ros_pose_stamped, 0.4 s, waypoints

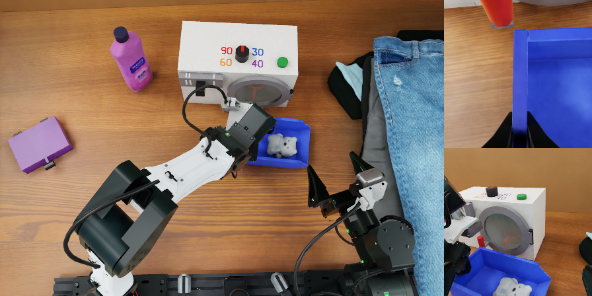R 232 -190 196, 95 30 -6, 30 -95 -10, 91. L 343 -11 43, 47 -6 -88, -15 -99 -1, 8. Camera 28 28 894, 33 -1 -95, -2 -100 0
right_pose: {position: {x: 0.2318, y: -0.1899, z: 0.1955}, orientation: {x: -0.724, y: -0.077, z: -0.672, w: 0.138}}
right_gripper: {position: 0.0912}
left_pose: {position: {x: 0.3428, y: -0.0109, z: 0.0433}, orientation: {x: 0.967, y: -0.072, z: 0.245, w: 0.014}}
left_gripper: {position: 0.0082}

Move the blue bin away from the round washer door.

right_pose: {position: {x: 0.2318, y: -0.1899, z: 0.1957}, orientation: {x: -0.724, y: -0.077, z: -0.672, w: 0.139}}
left_pose: {position: {x: 0.3325, y: 0.0048, z: 0.0759}, orientation: {x: 0.965, y: -0.083, z: 0.248, w: 0.015}}
left_gripper: {position: 0.0000}
